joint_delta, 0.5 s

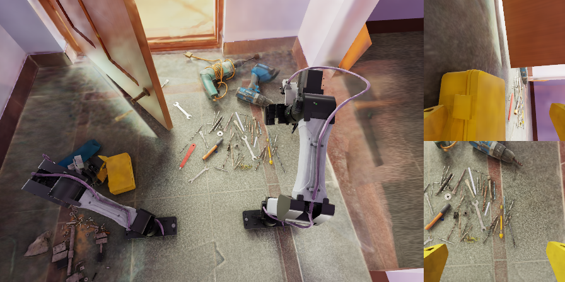R joints -13 76 97 -82 -6 -10, 277 -274 317, 49 0 -87, -2 -100 -1, 94. L joints 65 125 71 -73 68 50, 257 421 68, 75 -59 -30, 11 -33 94, 94. Camera -142 -7 964, 47 -3 -88, -8 -100 -1

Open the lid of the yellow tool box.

L487458515450507502501
